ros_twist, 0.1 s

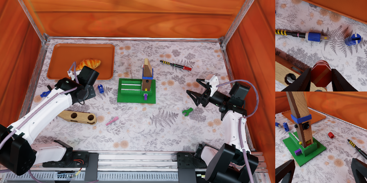R 288 -266 212, 65 72 -25, 74 -67 0, 77. L 274 236 160, 46 18 -87, 37 -93 0, 25. Camera -146 5 957, 48 -2 -88, 0 -100 3

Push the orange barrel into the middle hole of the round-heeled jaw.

right_twist: {linear: {x: 0.000, y: 0.000, z: 0.000}, angular: {x: 0.00, y: 0.00, z: 0.00}}
right_gripper: {position: 0.078}
left_twist: {linear: {x: -0.113, y: 0.093, z: -0.029}, angular: {x: 0.00, y: -0.03, z: 0.43}}
left_gripper: {position: 0.000}
